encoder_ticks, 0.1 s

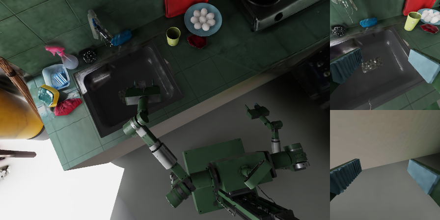R joints 83 -75 -80 -116 19 63 -2, 506 -408 -576, 75 0 -66, 0 -100 0, 86. L joints -93 89 118 -77 -26 -66 -142, 632 440 180, 74 -10 -67, -13 -99 0, 86. Torso joints 233. Base. Head 31 6. Camera 279 413 1131, 20 -5 -98, -22 -97 0
2998,1195,1137,724,2262,2765,2025,86,987,3056,3391,1176,1755,1294,434,86,233,0,0,2048,2405,2114

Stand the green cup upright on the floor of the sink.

2998,1195,1137,724,2262,2765,2025,86,987,3056,3391,1175,1754,1294,435,85,233,9,1,2035,2405,2114
